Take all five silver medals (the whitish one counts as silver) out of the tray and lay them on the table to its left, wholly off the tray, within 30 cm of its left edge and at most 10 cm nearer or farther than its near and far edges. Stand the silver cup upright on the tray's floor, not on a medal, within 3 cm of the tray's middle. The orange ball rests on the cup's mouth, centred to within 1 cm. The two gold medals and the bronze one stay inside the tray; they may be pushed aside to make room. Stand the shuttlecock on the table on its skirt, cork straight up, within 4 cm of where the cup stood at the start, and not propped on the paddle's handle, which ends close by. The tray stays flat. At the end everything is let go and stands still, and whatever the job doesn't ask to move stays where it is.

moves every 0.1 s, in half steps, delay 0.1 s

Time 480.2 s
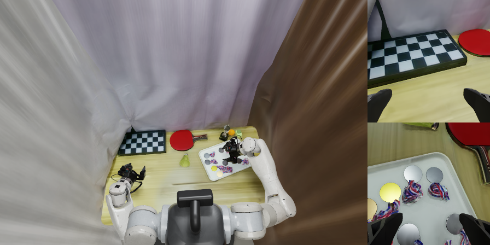C556 R561805387451586514493480598065e612761304 L431793365518557580598500478082e449783245

R479510525497454480495
R473508525497454480500
R471508525497454482495
R473506527497454482500
R479508525497454480500e470428582
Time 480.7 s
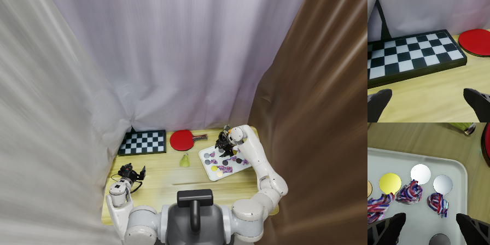C556 R554808393465593493450488586058e604752324 L431793365518557580598500478082e449783245

R479508525497452478500
R481508527497454478495
R477508525497454480495
R493504516499474486500
R502500508500494494500
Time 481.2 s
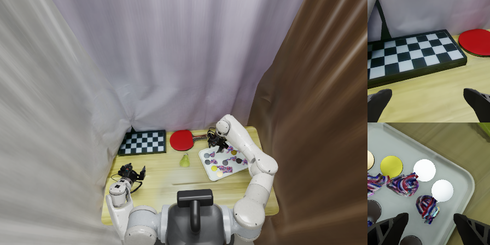C556 R548810398485597481421499561054e595740339 L431793365518557580598500478082e449783245

R506500502
hold
hold
hold
R500520498
R498538496
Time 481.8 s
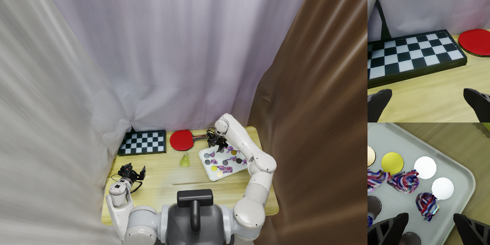C556 R549812398485597481421500562054e593740340 L431793365518557580598500478082e449783245

R496558490
R494564490e490504502
R493558488e492498504
R500546490
R496534494
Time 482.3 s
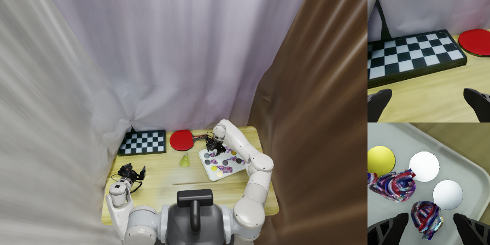C556 R547825396485597481421500562054e591741340 L431793365518557580598500478082e449783245

R496530492
R498516496500498500460
R500506498500498500460e498492504
R500502500500500500461e500490504
R502500502500500498477
